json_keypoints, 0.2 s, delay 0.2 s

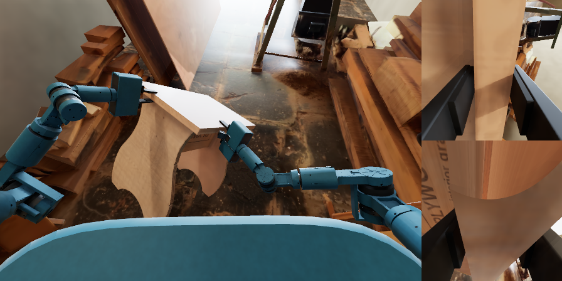R 579 -50 662, 88 44 -18, 37 -39 84, 31. L 641 227 781, 60 -58 -55, 44 -33 83, 29. Base. Camera 65 -1 1262, 59 -1 -81, -2 -100 -1
{"right": {"points": [473.2, -102.7, 683.8, 569.4, -40.1, 640.5, 588.1, -59.9, 683.2]}, "left": {"points": [568.7, 296.3, 846.7, 651.7, 218.5, 801.3, 630.2, 234.9, 760.4]}, "base": [0.0, 0.0, 0.000]}

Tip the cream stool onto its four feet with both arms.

{"right": {"points": [463.6, -96.9, 681.7, 559.0, -30.1, 644.7, 575.5, -47.9, 684.3]}, "left": {"points": [559.2, 314.5, 843.0, 637.8, 232.1, 798.8, 618.6, 246.5, 760.8]}, "base": [0.1, -0.1, 0.000]}
